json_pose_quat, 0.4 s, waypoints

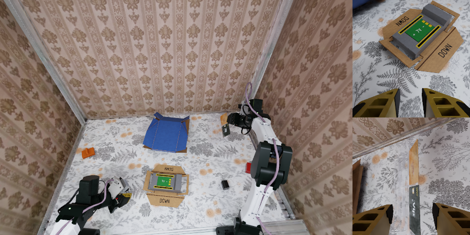R 515 -399 172, 64 19 -74, -14 -93 -35, 45. L 180 178 116, 41 -66 -63, -84 -54 2, 25. Camera -89 -35 896, 67 -4 -74, -7 -100 -1
{"right": {"position": [0.515, -0.399, 0.172], "rotation": [0.146, -0.925, 0.127, -0.327], "gripper": 0.045}, "left": {"position": [0.180, 0.178, 0.116], "rotation": [0.215, 0.793, -0.431, 0.374], "gripper": 0.025}}

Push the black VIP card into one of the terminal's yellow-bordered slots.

{"right": {"position": [0.511, -0.397, 0.155], "rotation": [0.207, -0.931, 0.131, -0.270]}, "left": {"position": [0.183, 0.177, 0.118], "rotation": [0.213, 0.786, -0.435, 0.385], "gripper": 0.026}}
